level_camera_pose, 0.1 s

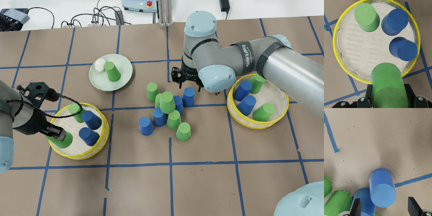R 73 697 391, 1 100 0, 97 -1 -24, 68. L -368 620 190, 0 100 0, 95 0 -32, 47. Camera 813, -4 91 40, 100 5 0
R518674348501600500597499476068 L408655297500600500595500468047

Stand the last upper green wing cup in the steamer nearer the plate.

R518678348501600500597499476068 L408663297500600500595500468007
